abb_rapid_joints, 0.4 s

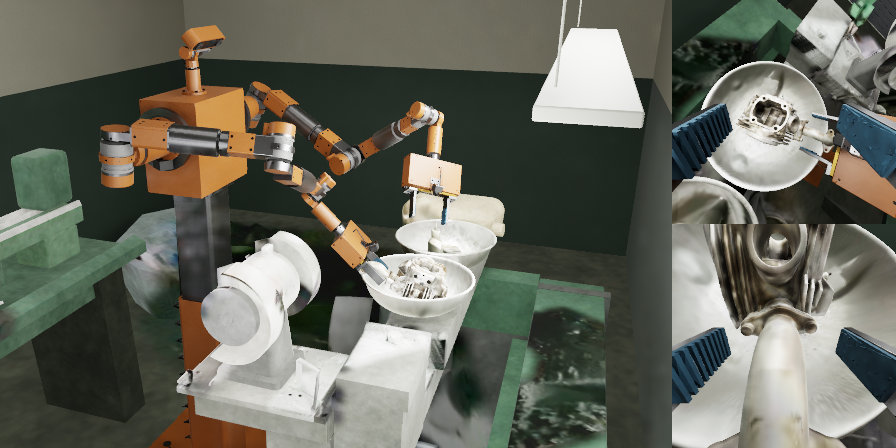R joints -5 107 -27 -74 42 69 101, 545 19 92, 71 8 -70, 18 -98 7, 88. L joints -151 -102 107 -61 -41 98 17, 661 73 256, 9 -58 -81, -80 -52 28, 88. Camera 1031 -1678 880, -32 88 -34, 94 34 0
T_ROB_R: MoveAbsJ [-5.3,106.9,-26.6,-74.0,42.3,69.2,100.5], vmax, fine, tool0;
T_ROB_R: g_MoveTo 88.0;
T_ROB_L: MoveAbsJ [-150.8,-101.8,106.9,-60.7,-40.6,98.2,17.3], vmax, fine, tool0;
T_ROB_L: g_MoveTo 88.0;

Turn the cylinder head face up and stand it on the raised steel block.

T_ROB_R: MoveAbsJ [-5.6,107.2,-26.7,-74.1,42.0,69.4,101.1], vmax, fine, tool0;
T_ROB_R: g_MoveTo 86.4;
